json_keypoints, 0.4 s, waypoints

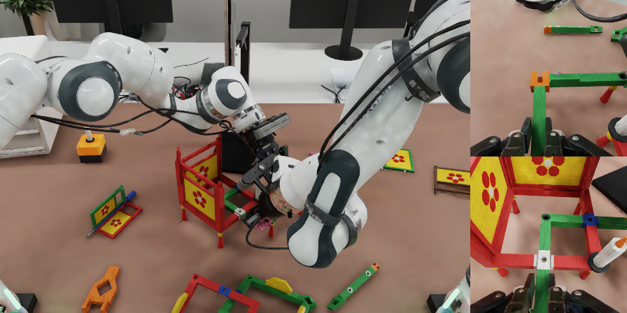R 248 -46 80, 44 43 -79, 74 -67 5, 16. L 389 -143 84, -52 -50 -70, -68 74 -2, 16. Camera -502 0 817, 81 -1 -59, 0 -100 1
{"right": {"points": [195.9, -96.8, 175.5, 235.0, -33.6, 79.5, 261.9, -58.0, 81.3]}, "left": {"points": [451.8, -83.2, 167.6, 377.2, -129.5, 83.8, 401.6, -156.0, 84.5]}}

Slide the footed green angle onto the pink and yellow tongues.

{"right": {"points": [195.8, -97.7, 176.0, 241.8, -40.1, 80.8, 256.6, -53.5, 82.0]}, "left": {"points": [461.1, -93.5, 165.0, 391.9, -145.2, 81.0, 405.6, -160.0, 81.3]}}
